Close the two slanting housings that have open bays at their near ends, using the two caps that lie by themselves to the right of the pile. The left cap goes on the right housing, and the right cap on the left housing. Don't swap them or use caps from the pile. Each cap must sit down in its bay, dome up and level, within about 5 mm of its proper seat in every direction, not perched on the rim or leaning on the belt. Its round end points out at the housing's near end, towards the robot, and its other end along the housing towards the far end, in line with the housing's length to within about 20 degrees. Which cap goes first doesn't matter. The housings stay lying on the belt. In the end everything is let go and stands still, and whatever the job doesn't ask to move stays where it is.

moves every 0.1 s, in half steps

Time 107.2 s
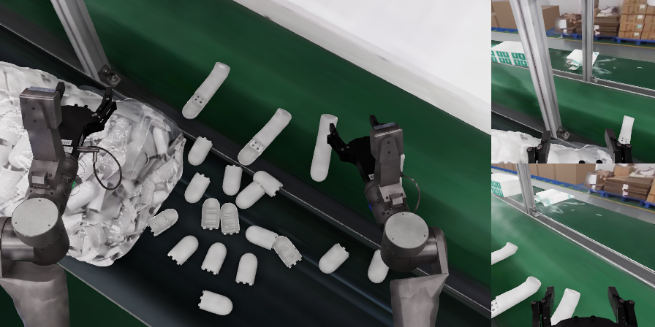C568 R546739370479529593597500522070e569731228 L433703366509524597599503490071e425730234

R525504492 L529504492496504502481
R551508486 L559508485494510502481
R549508488 L551504488496510500488
R547508486496502498500 L549508486494508502500
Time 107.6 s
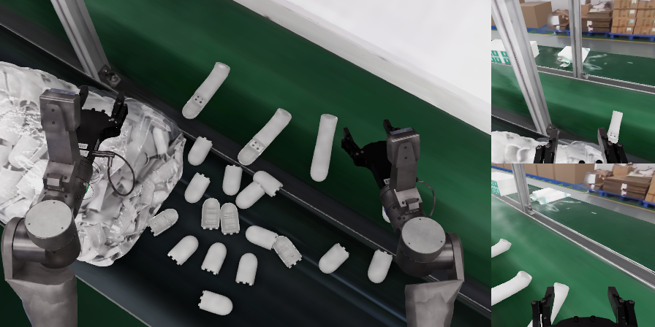C568 R554740368478529593597500523070e573731226 L441704363513528595599504486052e426730234

R555508483490502499500 L563514481492510503500
R569508482490504497500 L575512480492512503500
R569506482490504497500 L570514478492512503500
R569510480488504497500 L572514478494512502500
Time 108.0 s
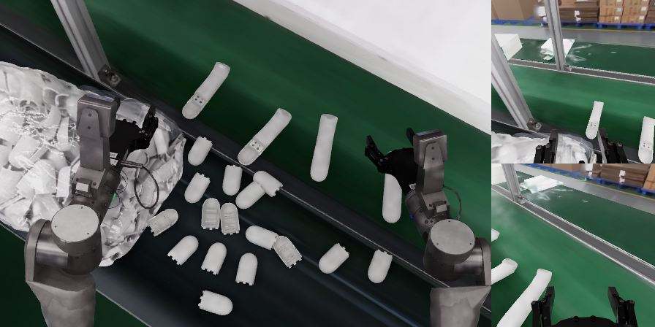C568 R566742364481537591598501521070e578729224 L454707359519533592597505478052e428731234

R571508482488504497500 L572514478494512502500e500500504
R569508482488504497500 L574520476492514503500e498498504
R569508480488506495500 L570518476492514505500
R569508480488506495500 L570516476492512505500
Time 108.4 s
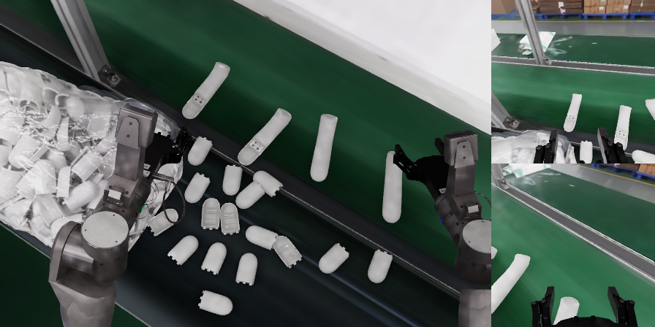C568 R579744360484546587598500518070e584727223 L468711355526539588595506469052e429731234

R567508483488504497500 L570516474492512503500
R569508482488504497500 L570518472492512503500
R569510480488504497500 L568520472492512503500
R561508483490504497500 L570522472492514503500e502498506
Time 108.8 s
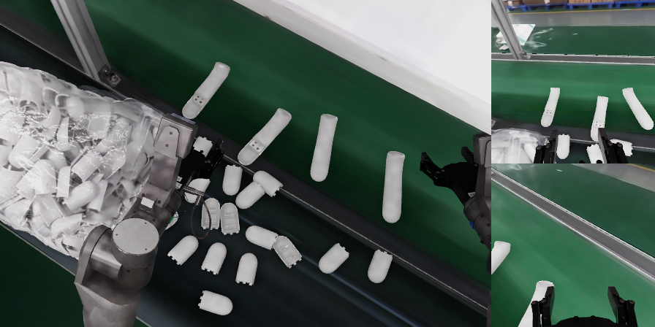C568 R591746357487553584599500515070e590724223 L482715349533545583592505461052e432731235

R555510485490504497500 L568526472492512503500e498498506
R551510486490502499500 L564528473492512505500
R533504491494502498500 L564530469492514505500
R516502497 L564530469492512503500
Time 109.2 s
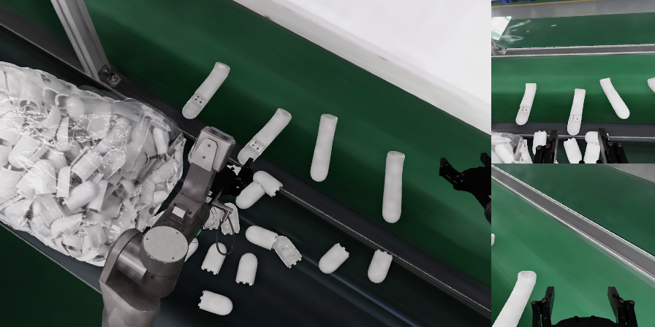C568 R599747355489558581599500514070e594722223 L494721343539550578588506453052e433731236

L562532469492512503500
L561538465490512503500
L559540465490512505500
L558538467492512505500
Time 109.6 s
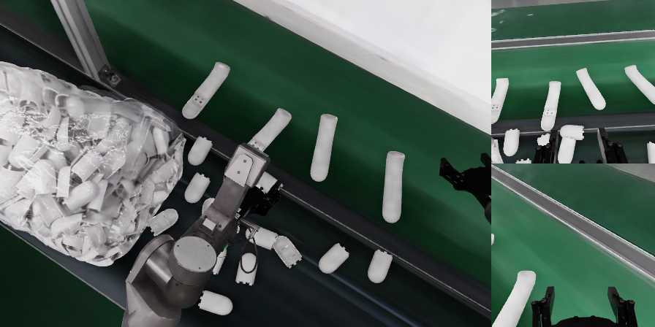C568 R599747355489558581599500514070e594722223 L506728337544555571584504445052e434731236

L554540468492512505500
L553542464492514503500
L553542462492514503500
L551546460492512505500
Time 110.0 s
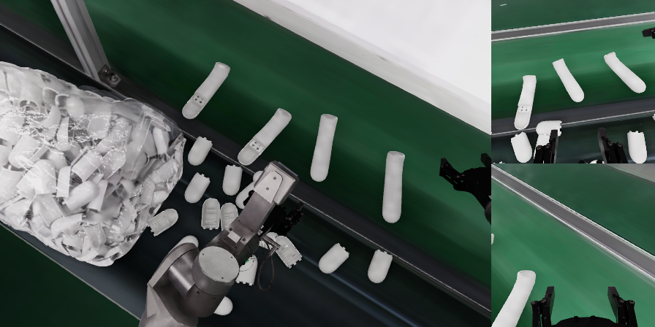C568 R599747355489558581599500514070e594722223 L516736330548560564578503438052e434731236

L551548460490512505500
L551548460490512503500e496498506
L547550460492512503500e489496509
L539552463494512504500
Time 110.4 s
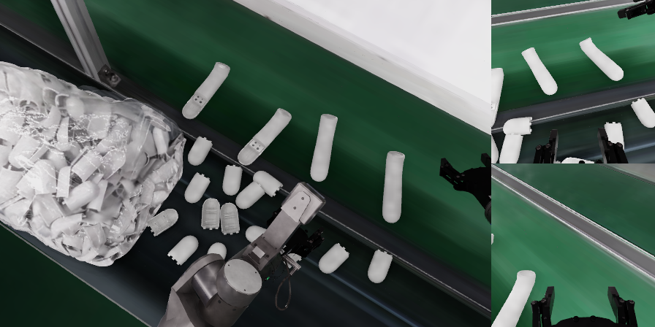C568 R599747355489558581599500514070e594722223 L526745322552564557573501432052e435731237

L537552461492512505500
L533548463494508502500
L527540468
L524536470e494500500
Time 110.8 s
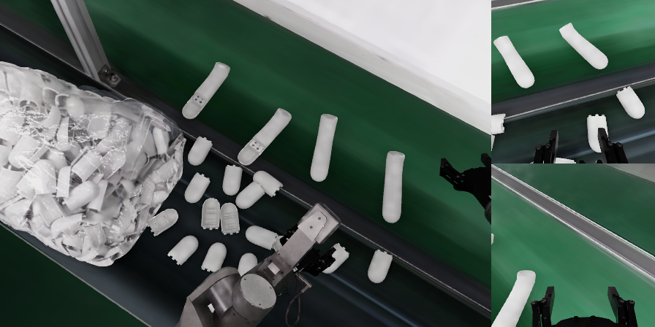C568 R599747355489558581599500514070e594722223 L532754315554566552570500429052e435731236

L520530476498502500500e491498507
L507516489
L505512494
L505514492
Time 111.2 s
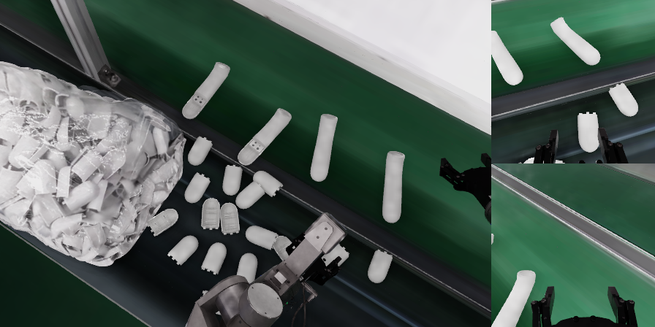C568 R599747355489558581599500514070e594722223 L534757313554566552569500428052e434731236

L507516489
L507516489e491496511
L507514489e489494515
L504512494
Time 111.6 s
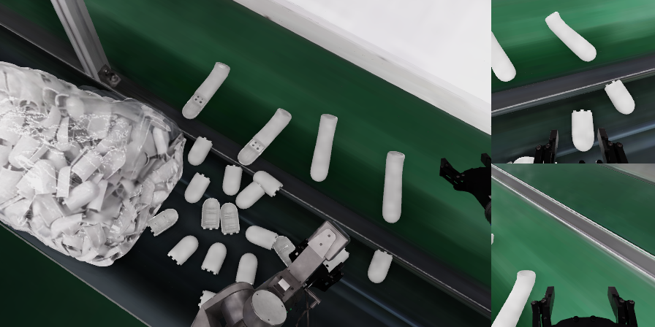C568 R599747355489558581599500514070e594722223 L536760311554567552570499428052e433731237

L505512492
L502508496
L500506496
Le495496508
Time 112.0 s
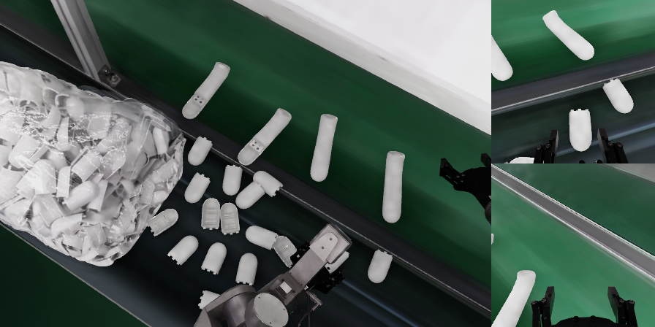C568 R599747355489558581599500514070e594722223 L536761310554567552569499428052e433731237

Le495496508
hold
hold
hold
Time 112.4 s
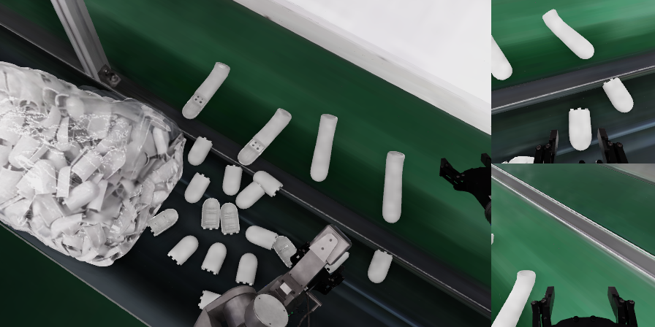C568 R599747355489558581599500514070e594722223 L536761310554567552569500428052e432730238

L504512502
L508522503
L510524503
L510518501
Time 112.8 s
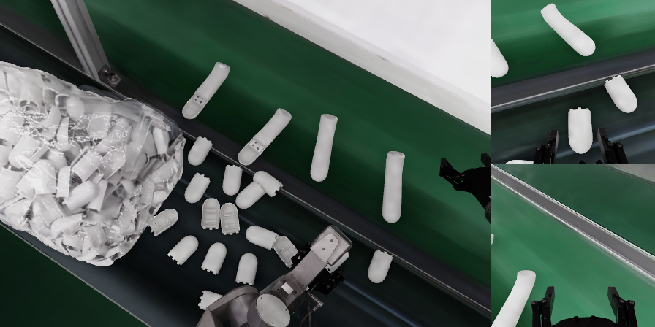C568 R599747355489558581599500514070e594722223 L537765310553567552570500428052e432730239

L508510501
L506508500e495494516
L506508500e493494519
L500514502
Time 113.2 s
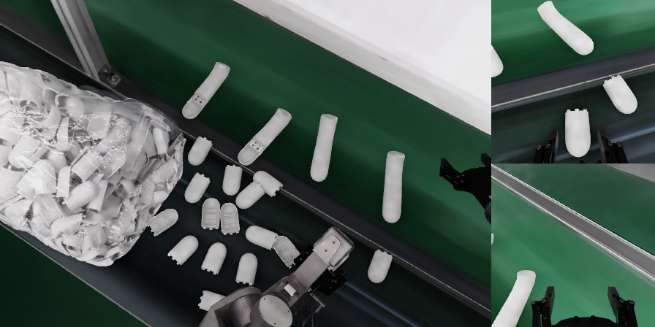C568 R599747355489558581599500514070e594722223 L538767310554567552569499428052e432730240

L500516502
L500512502
L500506500500500502469
L500500500500500500469
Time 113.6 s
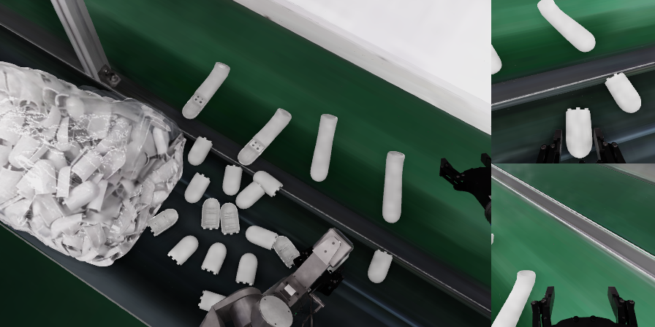C568 R599747355489558581599500514070e594722223 L538769311553567552570500428037e432730241

L500500500500500500480
L500500500500500500490
L500500500500500500490
L500500500500500500490
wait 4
L487470511
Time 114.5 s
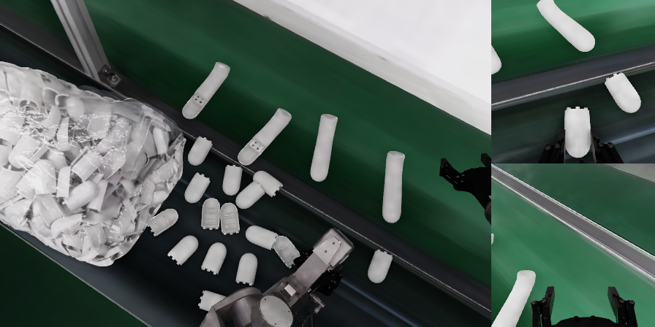C568 R599747355489558581599500514070e594722223 L538769311553567551569500428032e431729241

L476440524
L454424554502496500490
L437430569502492500490
L435450567502492498490
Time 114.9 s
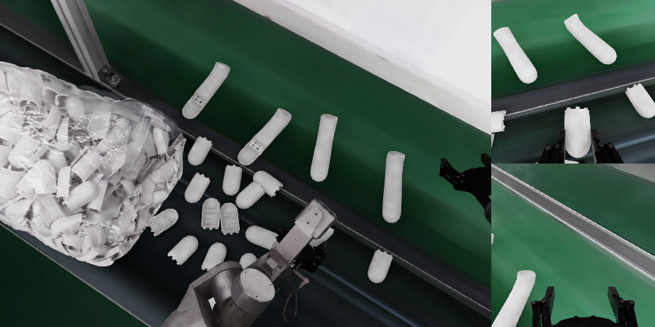C568 R599747355489558581599500514070e594722223 L529757320552567553571500430032e428727245

L443466559502494498490e460478531
L444478553e461476533
L461482541504496502490
L463488539502496500490
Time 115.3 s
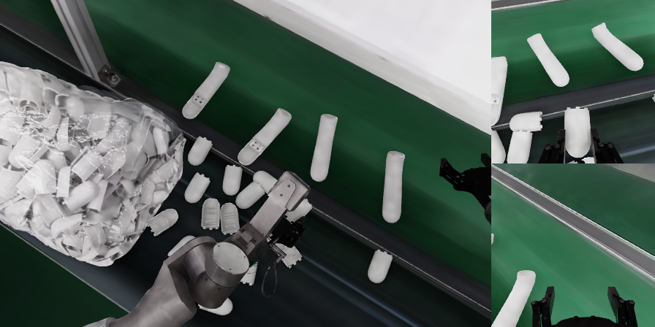C568 R599747355489558581599500514070e594722223 L520753329551567554573500432032e421724249

L457494544500496500490
L443494559500494500490e460470529
L463494539e468474525
L459498541502496502490
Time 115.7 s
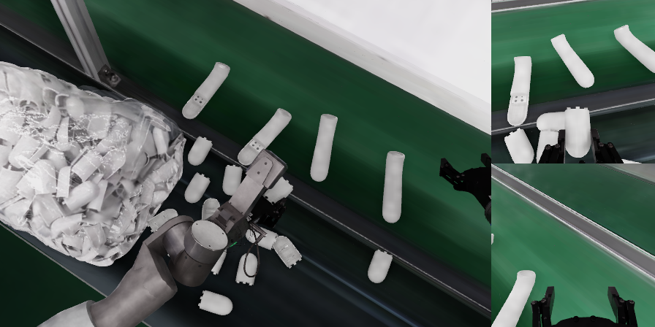C568 R599747355489558581599500514070e594722223 L511752338549567556575499434032e415719253

L457504542500496500490
L442508553500494502490
L461502537
L465504535
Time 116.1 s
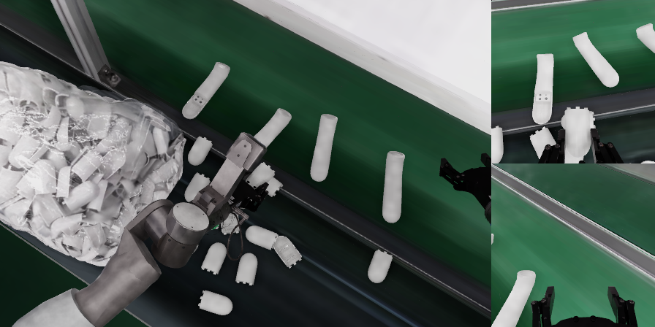C568 R599747355489558581599500514070e594722223 L503753346548567557577500436032e411716255

L467506537500498500490e479478516
L459508537
L470506529500496500490
L483504515
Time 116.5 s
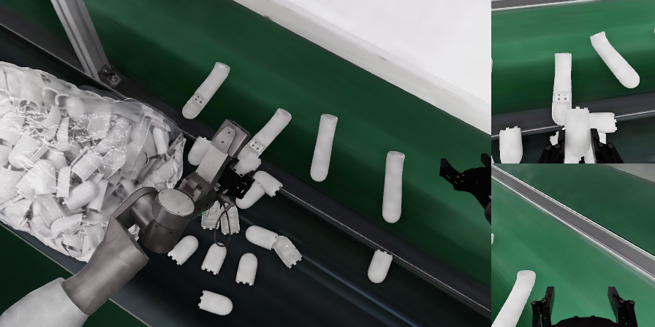C568 R599747355489558581599500514070e594722223 L496755352546567558578500438032e408713258

L489502513
L487502515
L483504515
L487504511
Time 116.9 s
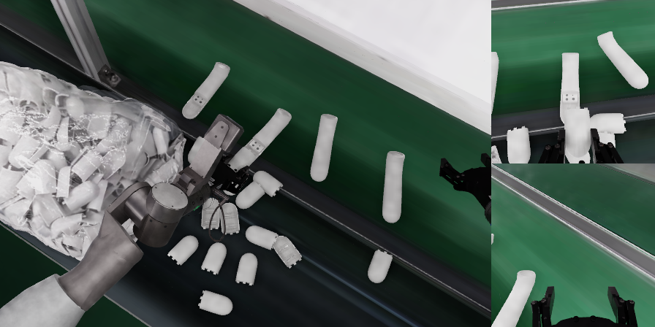C568 R599747355489558581599500514070e594722223 L494755354546567558578499438032e407712258

L491504509
L491504511
L489504511
L491502509
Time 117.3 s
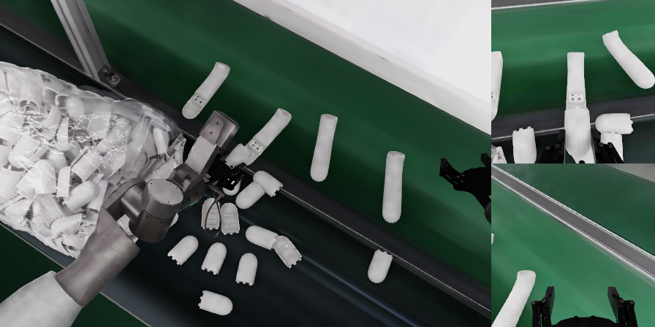C568 R599747355489558581599500514070e594722223 L492756356546567558578499438032e407711259

L494500504
hold
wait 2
L515514513
L526524524
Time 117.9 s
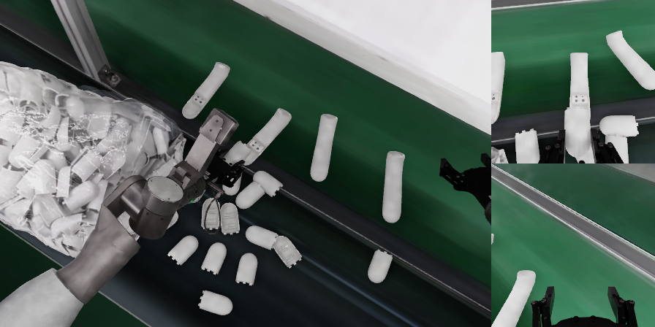C568 R599747355489558581599500514070e594722223 L493758358546567558579500438032e408711260

L525518516500502500490
L519516514
L517518515
L519520512
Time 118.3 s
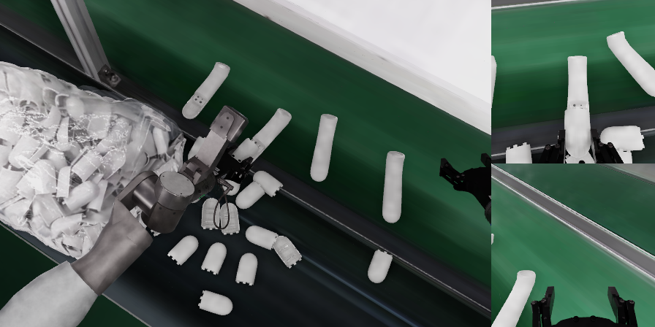C568 R599747355489558581599500514070e594722223 L496761362546567558578500438032e412711263

L515514509
L511512507
L510512505
L508514505
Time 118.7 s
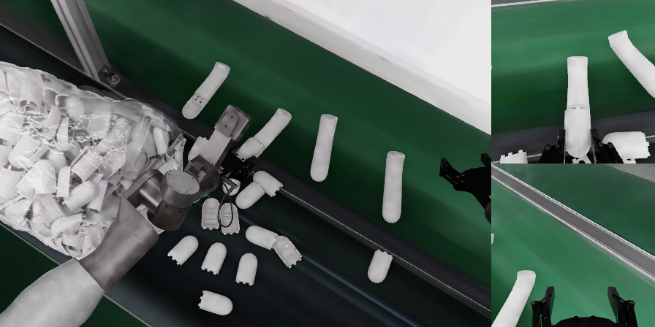C568 R599747355489558581599500514070e594722223 L498764363546567558578500438032e415712264

L510512503
L510508505
L513504507
L508500505
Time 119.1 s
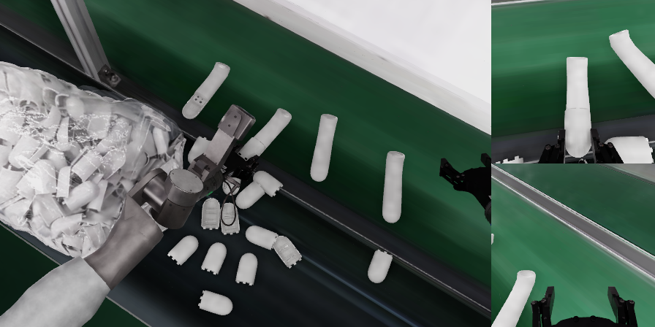C568 R599747355489558581599500514070e594722223 L499766365546567558578500438032e416712265

L504498502
hold
hold
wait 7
L500500500500500500514
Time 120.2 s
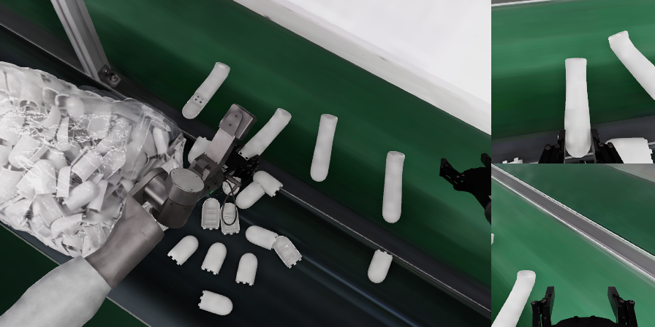C568 R599747355489558581599500514070e594722223 L499766365546567558578500438033e417711265

L500500500500500500509
L500500500500500500506
hold
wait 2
L503470486
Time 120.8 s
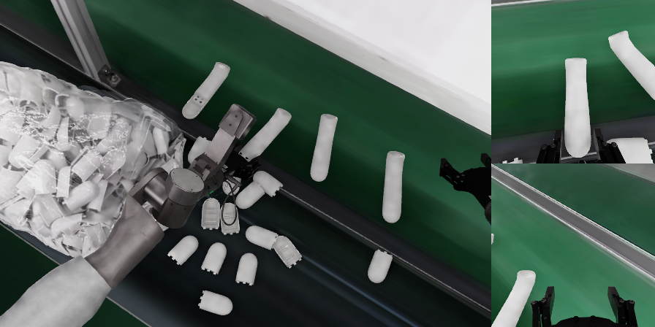C568 R599747355489558581599500514070e594722223 L499765364546567558578500437041e416712265

L504440472
L519440460500502500500
L530458453
L540468447498504500500
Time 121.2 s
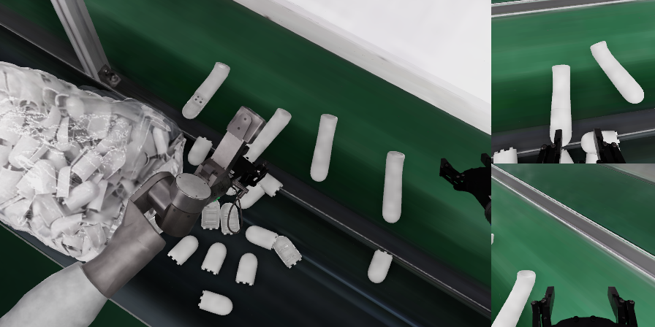C568 R599747355489558581599500514070e594722223 L503754356546568557577500437041e416713263

L548476446498504500511
L552486448498502502511
L558494443496504500507
L539496463
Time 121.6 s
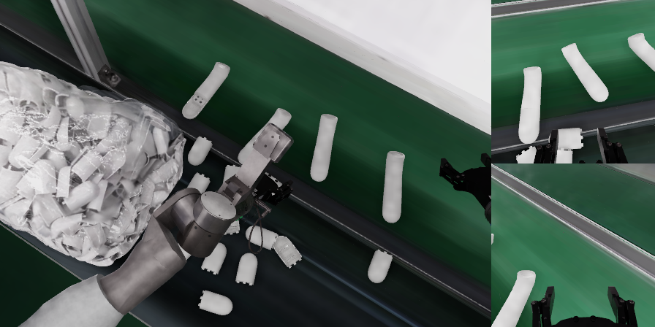C568 R599747355489558581599500514070e594722223 L513751346547569555576500435051e421716261

L535500465498502500500
L543502456498500502500
L559502441496504500500e528508500
L539504461e511496509
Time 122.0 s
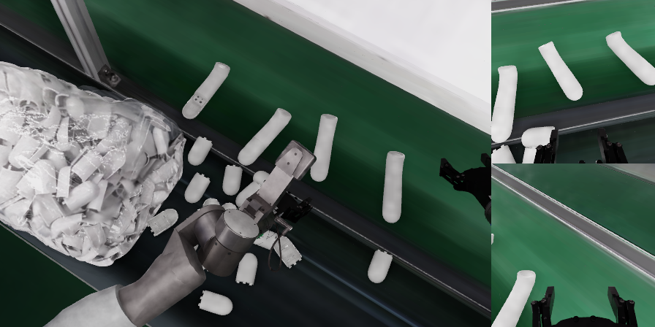C568 R599747355489558581599500514070e594722223 L522751338547570553575499434051e426719260

L534502469500502502500
L543504460498502504500
L559508441496506502500
L539506461e515498507
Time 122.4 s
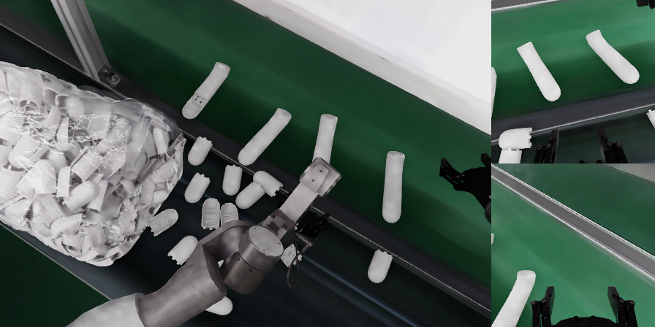C568 R599747355489558581599500514070e594722223 L530752330547572551574500432051e431720259

L535512463e511494511
L537514463498502504500
L554518447496504502500
L537514463
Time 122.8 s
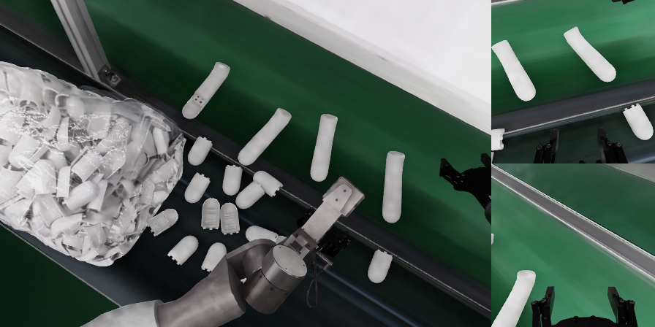C568 R599747355489558581599500514070e594722223 L538753323547573550572500431051e436720260

L535518463496502502500e517494511
L539522459e521490514
L552518452500504504500
L533514467
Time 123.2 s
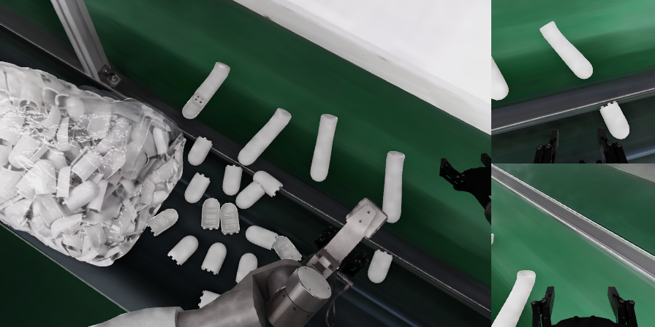C568 R599747355489558581599500514070e594722223 L547756315547574548571501430051e441720261

L530516469
L528518470498500502500e520496504
L533518461e523492508
L526512476498502502500
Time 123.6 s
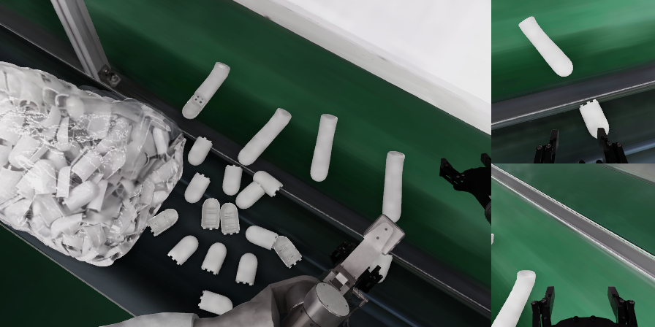C568 R599747355489558581599500514070e594722223 L553759309547575547571500429051e445719261

L513508487
L509506491
L511510489
L513510485
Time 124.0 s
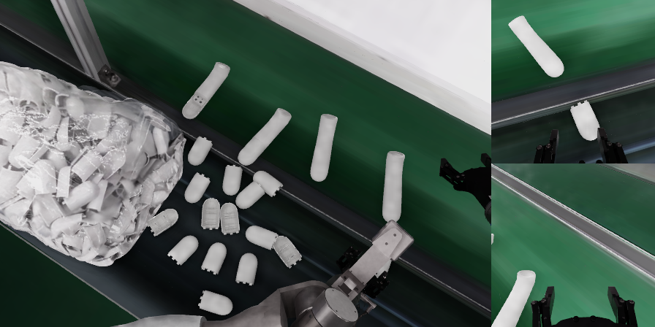C568 R599747355489558581599500514070e594722223 L555760306547575546570500429051e448719261

L511510485e507494507
L509508487e505492510
L507506493
L509506491
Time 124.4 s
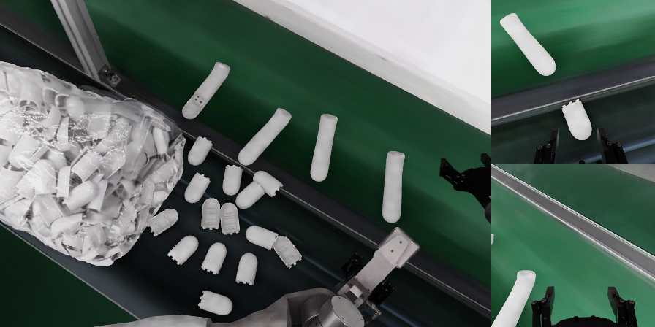C568 R599747355489558581599500514070e594722223 L557761304547575546570500429051e449719262

L505506494
L502504496
L498504498
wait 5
L504514506
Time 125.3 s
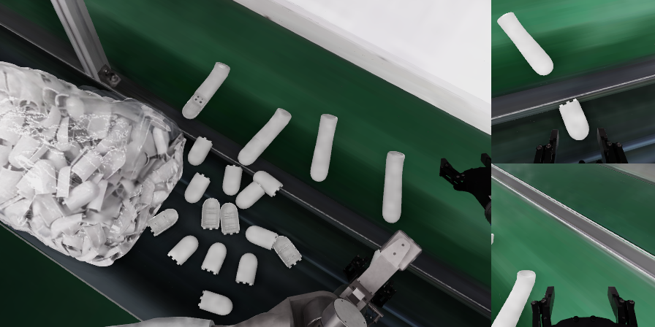C568 R599747355489558581599500514070e594722223 L558762303547575546571500429051e450719261

L509524507
L509524509
L507518507
L504510506
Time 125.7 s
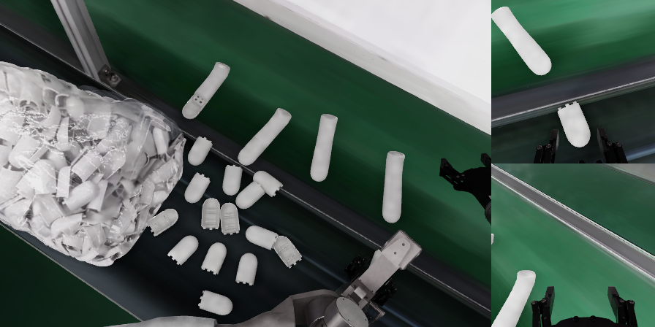C568 R599747355489558581599500514070e594722223 L559766305546576546571500429051e451718262

L502510504
L502510504
L502514504
L502514504
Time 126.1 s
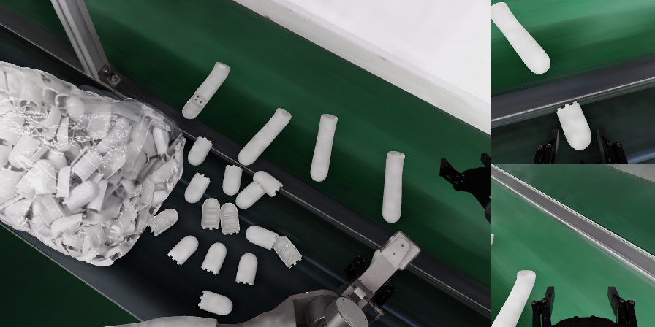C568 R599747355489558581599500514070e594722223 L560769305546576546571500429051e451718262

L502510502
L500504502500500500471
L500502500500502500471e499494510
L500502500500502500480e499494510
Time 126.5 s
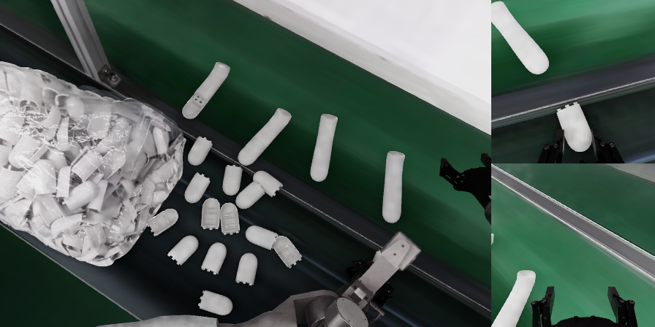C568 R599747355489558581599500514070e594722223 L560769305547575546570500429035e451718262

L498502502500500502487
L496502502500500500487
L498502500500500500487
hold
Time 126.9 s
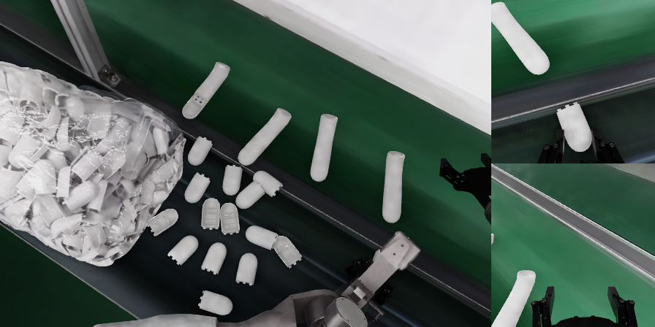C568 R599747355489558581599500514070e594722223 L560769305547575546570500429035e451718263

hold
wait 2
L487472511
L474444520
L452424548
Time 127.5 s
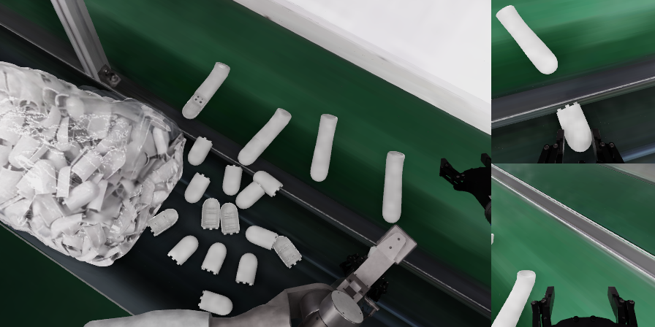C568 R599747355489558581599500514070e594722223 L556764307546576545570500429035e448717264

L437426561502502498490
L433446566
L440462557504502498490
L444474551
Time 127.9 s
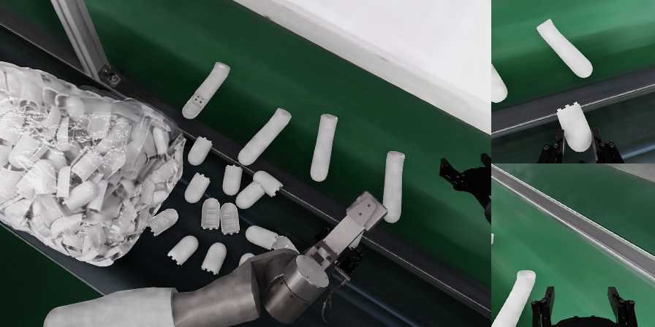C568 R599747355489558581599500514070e594722223 L544756318547576545569500427035e436713269

L463482537
L463484535502502498490e460472521
L455486538e450464522
L438484557
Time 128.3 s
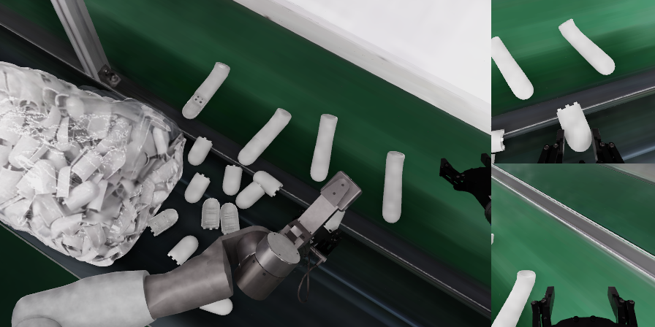C568 R599747355489558581599500514070e594722223 L534754325548576544568499427035e427708272

L463486535
L463488537502502500490
L455490542
L438490555504502500490
